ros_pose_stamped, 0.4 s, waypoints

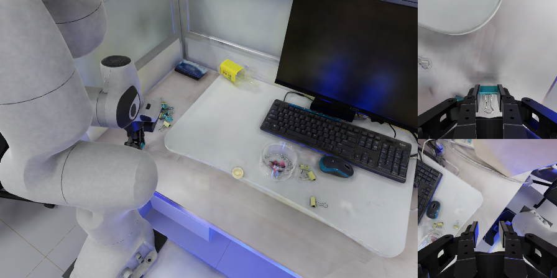R 266 -324 456, 0 0 -100, -84 -54 0, 31. L 269 471 39, 0 4 -100, -94 -33 -2, 24. Camera -112 -7 735, 56 31 -76, 48 -87 0
right_pose: {position: {x: 0.2662, y: -0.3243, z: 0.4559}, orientation: {x: -0.878, y: 0.478, z: 0.001, w: 0.000}}
right_gripper: {position: 0.0307}
left_pose: {position: {x: 0.2691, y: 0.4710, z: 0.0387}, orientation: {x: -0.815, y: 0.578, z: 0.009, w: 0.016}}
left_gripper: {position: 0.0239}

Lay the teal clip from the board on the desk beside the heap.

right_pose: {position: {x: 0.2664, y: -0.3243, z: 0.4559}, orientation: {x: -0.878, y: 0.478, z: 0.001, w: 0.000}}
left_pose: {position: {x: 0.2744, y: 0.4731, z: 0.0308}, orientation: {x: -0.808, y: 0.589, z: 0.012, w: 0.014}}
left_gripper: {position: 0.0000}
